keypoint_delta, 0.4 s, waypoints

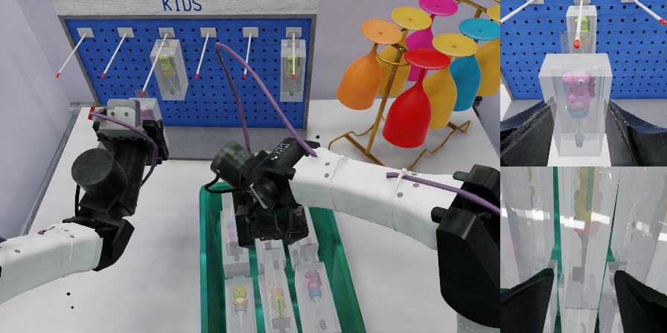R 9 645 374, -4 94 35, 99 -1 15, 58. L -215 501 541, 6 -17 98, 100 1 -6, 49. Camera 751, -3 76 65, 100 4 0

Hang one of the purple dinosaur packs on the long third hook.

R500500500496500499504500501 L502501514486501500514502499
